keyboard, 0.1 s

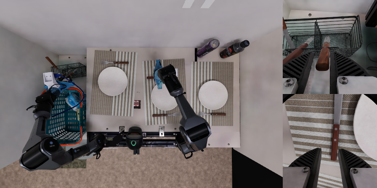R 97 697 133, -5 99 16, 9 16 -98, 32. L -497 720 121, -10 76 64, 99 4 11, 21. Camera 761, 1 100 2, 100 -1 0

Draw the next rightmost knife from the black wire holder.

R> a10 r5 s2 i1 q3 j1 z7 L> r1 x21
